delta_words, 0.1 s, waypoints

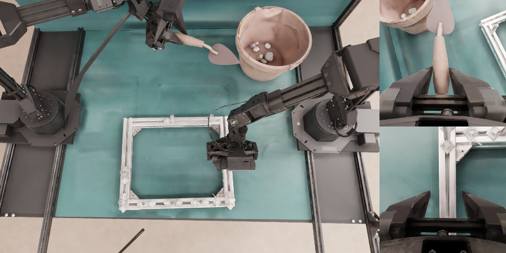R 137 857 138, 2 85 -52, -100 2 -1, 55. L -12 667 492, 65 76 -8, -32 17 -93, 27. Camera 895, 1 95 31, 100 -1 0

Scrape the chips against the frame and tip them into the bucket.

R left 5 up 32 away 2 ccw 1 tipleft 1 open 1 L left 14 down 73 near 32 tipnear 8 ccw 6 close 10
